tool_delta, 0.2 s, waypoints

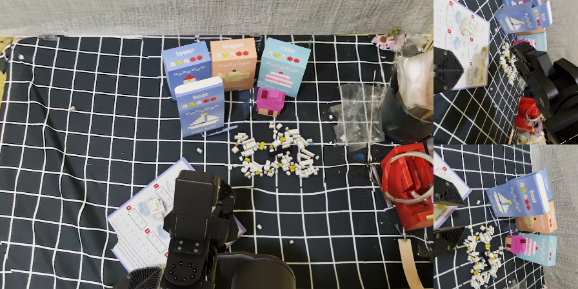R -5 739 218, 11 67 73, 99 0 -14, 32. L -95 781 95, 68 34 65, 69 0 -73, 0. Camera 836, 0 93 37, 100 0 0

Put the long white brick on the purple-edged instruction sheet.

done
